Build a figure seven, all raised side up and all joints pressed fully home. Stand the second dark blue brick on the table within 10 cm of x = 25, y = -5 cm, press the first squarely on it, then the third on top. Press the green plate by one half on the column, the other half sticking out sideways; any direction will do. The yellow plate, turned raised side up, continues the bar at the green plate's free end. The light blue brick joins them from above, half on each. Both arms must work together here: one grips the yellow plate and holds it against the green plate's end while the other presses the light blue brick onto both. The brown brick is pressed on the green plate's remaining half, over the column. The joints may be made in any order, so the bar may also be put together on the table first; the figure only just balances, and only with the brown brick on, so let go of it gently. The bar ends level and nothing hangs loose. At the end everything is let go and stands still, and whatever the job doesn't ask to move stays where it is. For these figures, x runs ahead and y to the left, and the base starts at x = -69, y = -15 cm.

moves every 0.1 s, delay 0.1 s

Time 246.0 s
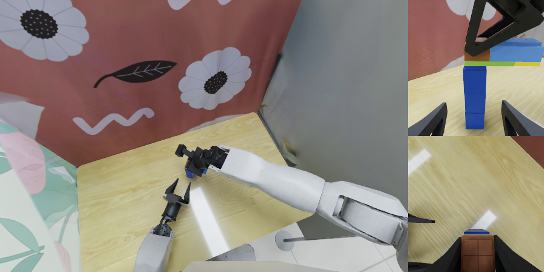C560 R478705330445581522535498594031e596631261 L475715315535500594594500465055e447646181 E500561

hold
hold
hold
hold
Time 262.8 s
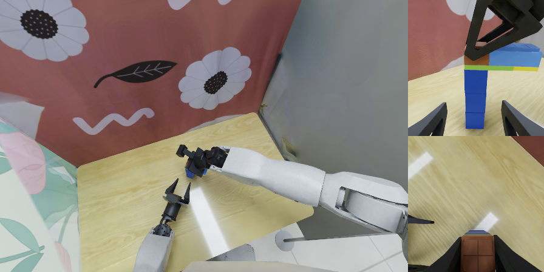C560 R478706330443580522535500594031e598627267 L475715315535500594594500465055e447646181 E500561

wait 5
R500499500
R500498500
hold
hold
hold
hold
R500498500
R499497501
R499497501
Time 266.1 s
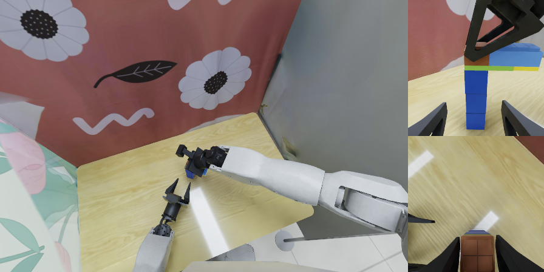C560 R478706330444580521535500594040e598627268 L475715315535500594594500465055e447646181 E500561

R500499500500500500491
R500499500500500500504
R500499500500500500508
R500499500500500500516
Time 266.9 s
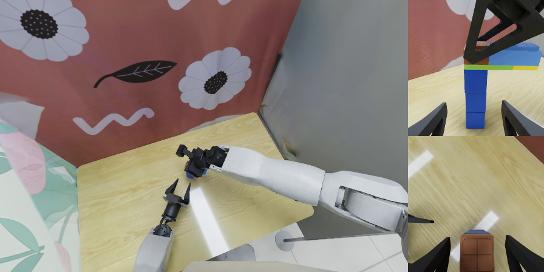C560 R478706330444580521535500594057e598627268 L475716314535501594594499465055e447645180 E500561

R506481498 L491499477e501493482
R507476499 L492500480
R508477502 L499500486
R507481502 L500498493
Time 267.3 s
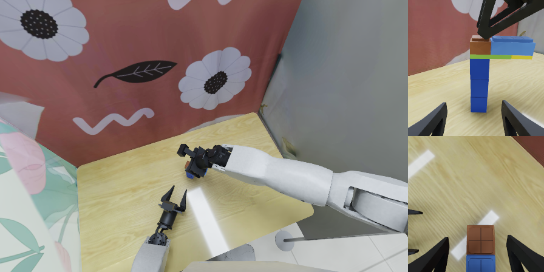C560 R480700328444581520535500594058e602625267 L471716307533502594594500467055e447644174 E500561

R506485501 L500496497
R504489500 L500497497
R503490501 L500498498
R503490501
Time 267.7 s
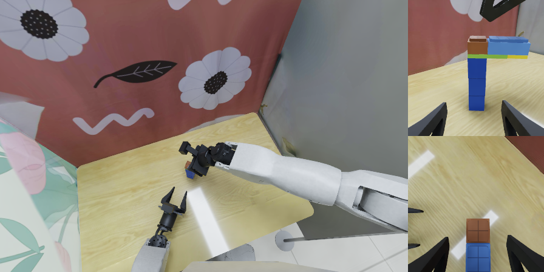C560 R482696328444581520535500594058e605624267 L471716305534501594594500466055e447643173 E500561

R503490501e507491506
R504490502e507490506
R504489503
R502493501
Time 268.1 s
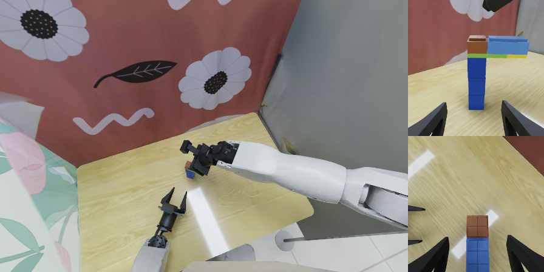C560 R483693328444581521535500594058e607622269 L471716305534501594594500466055e447643173 E500561

R501496500 Le506500500
R500497501 Le506500500
R500497502
R500498502
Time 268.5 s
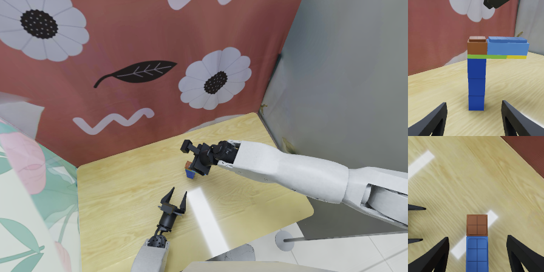C560 R484692327444580521535500594058e608621269 L471715305534501594594500466055e447643173 E500561

R500497502
R500498501
R500498501
hold
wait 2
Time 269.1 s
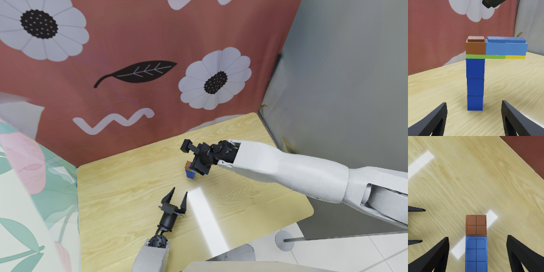C560 R484692328444580521535500594058e608621269 L471715305535501594594499465055e448643173 E500561

hold
hold
hold
hold
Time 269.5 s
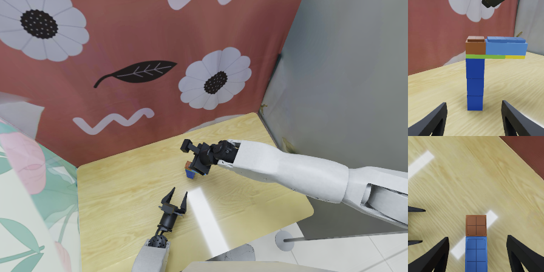C560 R484692328444580521535500594058e608621269 L471715305535501594594499465055e448643173 E500561

hold
hold
hold
hold
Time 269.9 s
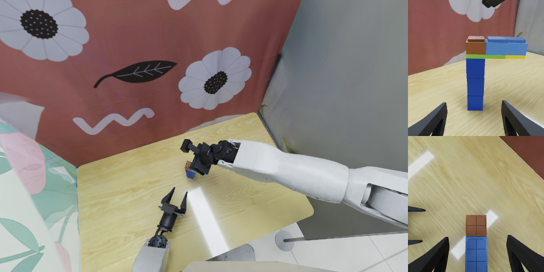C560 R484692328444580521535500594058e608621269 L471715305534501594594499466055e448643173 E500561

hold
hold
hold
hold
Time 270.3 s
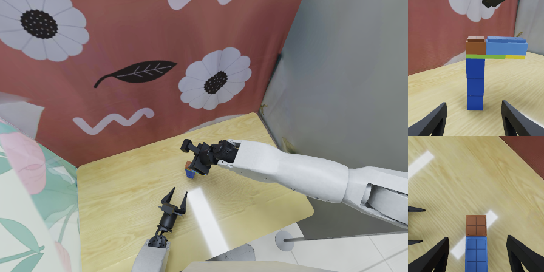C560 R484692328444580521535500594058e608621269 L471715305534501594594499466055e448643173 E500561

done
